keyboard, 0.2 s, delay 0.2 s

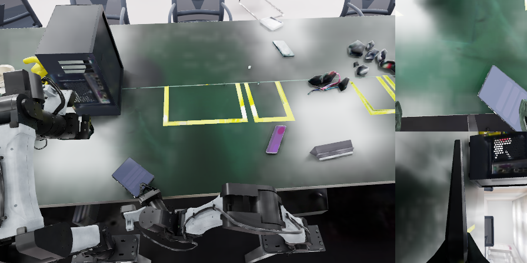R -187 754 278, -56 25 79, -5 -96 27, 9. L -358 531 366, -3 89 46, 100 1 5, 98. Camera 837, 0 83 56, 100 0 0

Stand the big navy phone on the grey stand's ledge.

R> x9
